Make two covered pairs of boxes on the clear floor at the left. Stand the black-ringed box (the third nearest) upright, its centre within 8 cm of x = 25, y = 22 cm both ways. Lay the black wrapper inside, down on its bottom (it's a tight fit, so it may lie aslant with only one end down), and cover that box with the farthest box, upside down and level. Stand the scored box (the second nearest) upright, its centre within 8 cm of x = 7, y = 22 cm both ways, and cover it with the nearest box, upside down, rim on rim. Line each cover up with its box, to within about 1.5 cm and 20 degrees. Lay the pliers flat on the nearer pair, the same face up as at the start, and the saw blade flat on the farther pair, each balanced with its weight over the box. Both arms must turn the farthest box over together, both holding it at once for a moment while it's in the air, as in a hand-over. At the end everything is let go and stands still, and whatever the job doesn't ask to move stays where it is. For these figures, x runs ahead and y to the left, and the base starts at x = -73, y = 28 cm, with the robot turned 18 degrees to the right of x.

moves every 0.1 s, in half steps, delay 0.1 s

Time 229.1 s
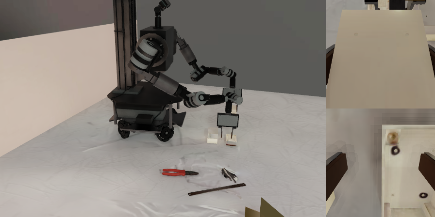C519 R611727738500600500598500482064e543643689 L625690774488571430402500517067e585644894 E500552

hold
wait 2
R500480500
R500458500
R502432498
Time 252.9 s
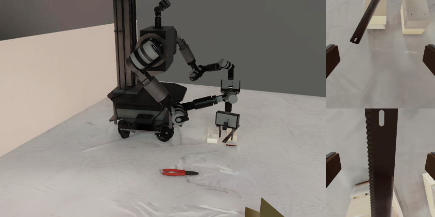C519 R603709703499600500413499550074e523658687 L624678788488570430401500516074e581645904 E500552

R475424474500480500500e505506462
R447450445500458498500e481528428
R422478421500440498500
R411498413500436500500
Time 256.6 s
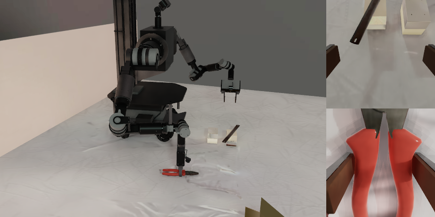C519 R526732630500600500491500400047e445651608 L624678788488570430401500516074e581645904 E500552

R500500500500500500482
R500500500500500500482
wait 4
R500480500
R500460500
R502436500
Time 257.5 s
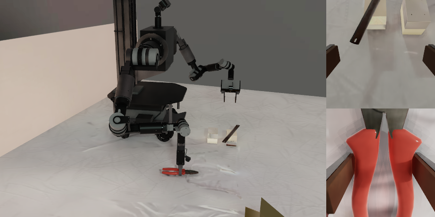C519 R526728630500600500491500400047e446651606 L624678788488570430401500516074e581645904 E500552

R502416500
R510400512498494498490
R517388525498490498490
R540422562500476498490
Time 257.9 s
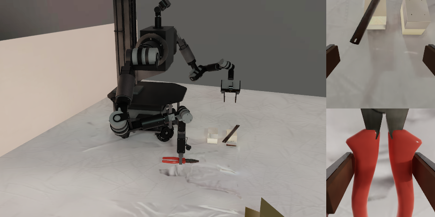C519 R527707633499600499495499400047e453651605 L624678788488570430401500516074e581645904 E500552

R560458593502462498490
R567480607502458500490
R568492611500458498490
R568496613500458498490
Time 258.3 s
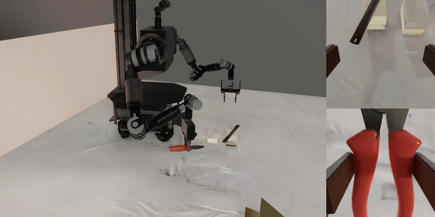C519 R540702655500600499525499403047e475658612 L624678788488570430401500516074e581645904 E500552

R566496612502456500490
R566496612502456500490
R564498612500458500490e601514581
R564496614500458498490e597506584
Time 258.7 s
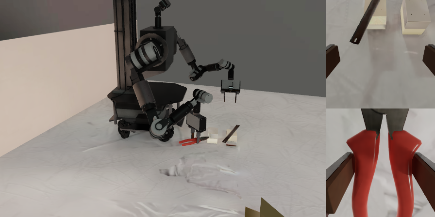C519 R553702679500600499554500416047e498663627 L624678788488570430401500516074e581645904 E500552

R564496614500456498490
R563496610500456500490
R564496612500458500490
R564496612500458500490
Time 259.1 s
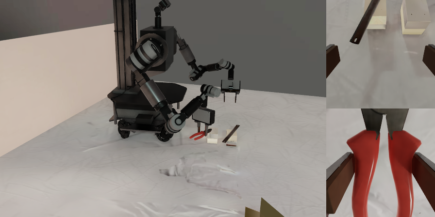C519 R567702703500600499578500438047e518661644 L624678788488570430401500516074e581645904 E500552

R564496612500456500490
R564496612500456500490
R561496611500458500490
R553510596500464500490
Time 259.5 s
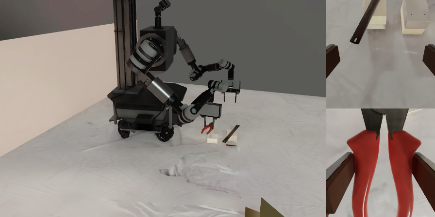C519 R581702727500600500594500466047e534654660 L624678788488570430401500516074e581645904 E500552

R546526583500468500490
R528538550500480500490
R510544523500492500490
R501536508e482514515
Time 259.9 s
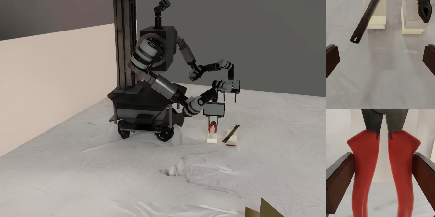C519 R587709739500600500598500482047e540650671 L624678788488570430401500516074e581645904 E500552

R498526502e482514511
R498516502
R500510500
R500504500
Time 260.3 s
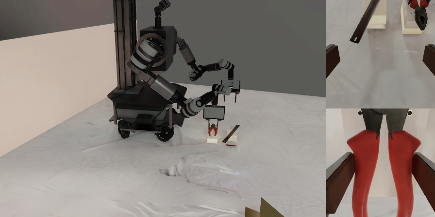C519 R587713739500600500598500482047e538652672 L624678788488570430401500516074e581645904 E500552

hold
hold
hold
R500500500500500500528
R500500500500500500528
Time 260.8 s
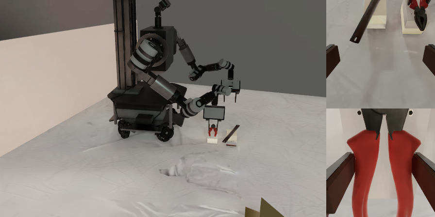C519 R587713739500600500598500482059e537652672 L624678788488570430401500516074e581645904 E500552

R500500500500500500515
hold
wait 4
R500480500
R500462500
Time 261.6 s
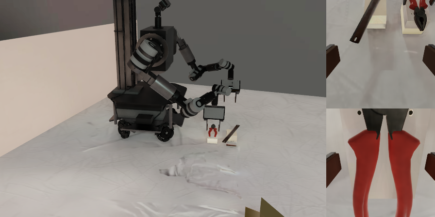C519 R587712739500600500598500482074e538651672 L624678788488570430401500516074e581645904 E500552

R501440496
R500424490
R501420459
R498420431
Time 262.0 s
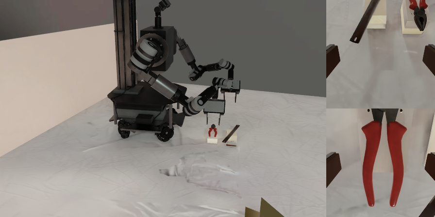C519 R586697735500600500598500482074e541649668 L624678788488570430401500516074e581645904 E500552

R498436411
R496450403
R496460413e489504441
R498466425e487504454
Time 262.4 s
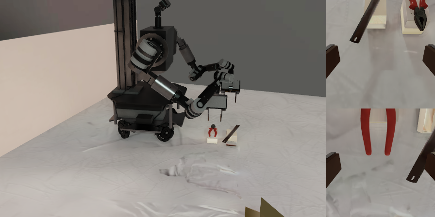C519 R585685716500600500598500482074e542648656 L624678788488570430401500516074e581645904 E500552

R497476442
R498480454
R500488476
R501498494
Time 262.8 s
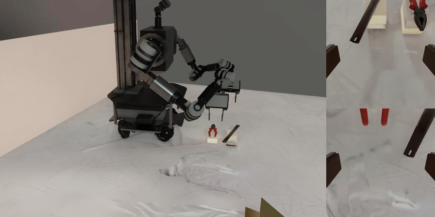C519 R585681706500600500598500482074e540648649 L624678788488570430401500516074e581645904 E500552

hold
hold
hold
hold
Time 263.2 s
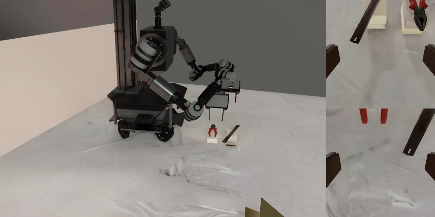C519 R585681706500600500598500482074e540648649 L624678788488570430401500516074e581645904 E500552

hold
hold
hold
hold
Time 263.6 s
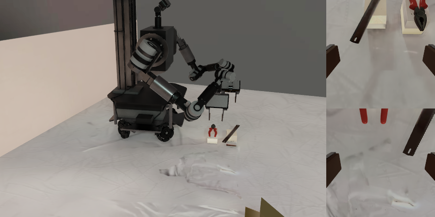C519 R585681706500600500598500482074e540648649 L624678788488570430401500516074e581645904 E500552

hold
hold
hold
hold
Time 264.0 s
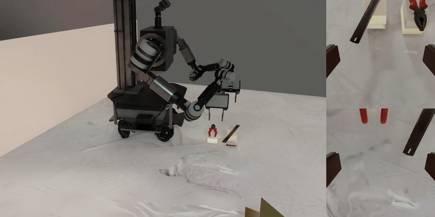C519 R585681706500600500598500482074e540648649 L624678788488570430401500516074e581645904 E500552

done
